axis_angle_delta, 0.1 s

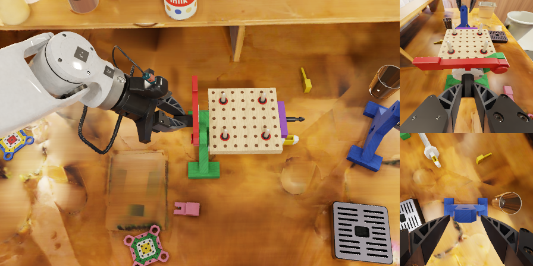R 419 -394 132, 12 22 -97, 87 -49 -1, 64. L 423 64 128, -2 -69 -72, -100 2 1, 24. Camera 94 39 784, 42 -1 -91, -4 -100 0

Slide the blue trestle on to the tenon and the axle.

right position: 0.3 0.5 -0.7; gripper: 6.4
left position: 0.0 0.0 0.0; gripper: 0.0
